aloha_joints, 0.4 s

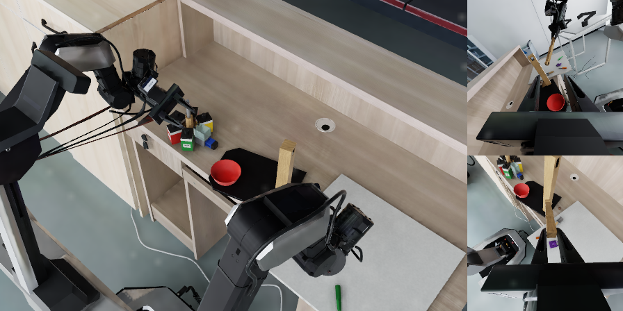R joints -13 107 -37 -26 47 -47, 373 -296 229, 57 61 -55, 76 -64 7, 18. L joints -11 138 -64 -67 -80 39, 414 91 251, -2 -100 -3, -91 3 -41, 42. Camera -151 -547 1073, 50 43 -75, 65 -76 0
[-0.189, 2.411, -1.110, -1.167, -1.393, 0.686, 0.40, -0.224, 1.864, -0.639, -0.462, 0.817, -0.821, 0.17]

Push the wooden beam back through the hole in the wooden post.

[-0.185, 2.408, -1.101, -1.179, -1.397, 0.693, 0.39, -0.272, 1.883, -0.784, -0.143, 1.055, -1.187, 0.00]
